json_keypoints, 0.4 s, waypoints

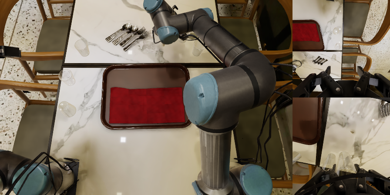R 696 -194 116, 20 -54 -82, 93 36 -1, 65. L 379 438 416, 47 -1 -88, 0 100 -1, 87. Camera 25 -6 978, 35 0 -94, 0 -100 0
{"right": {"points": [672.0, -129.0, 214.4, 656.4, -208.9, 116.6, 735.4, -178.4, 115.8]}, "left": {"points": [322.5, 438.8, 521.9, 379.0, 491.5, 415.6, 379.4, 384.2, 416.7]}}

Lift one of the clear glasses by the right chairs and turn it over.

{"right": {"points": [672.0, -129.3, 219.6, 675.8, -201.7, 121.5, 716.9, -185.8, 121.2]}}
